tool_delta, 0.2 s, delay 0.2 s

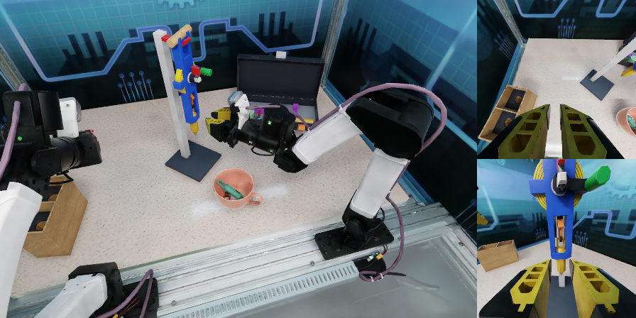R -70 469 558, -90 -7 44, 44 2 90, 27. L -329 417 401, -21 64 74, 96 0 27, 15. Camera 694, 0 75 66, 100 0 0

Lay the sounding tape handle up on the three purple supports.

R535499500499516500499 L500500500500500500499
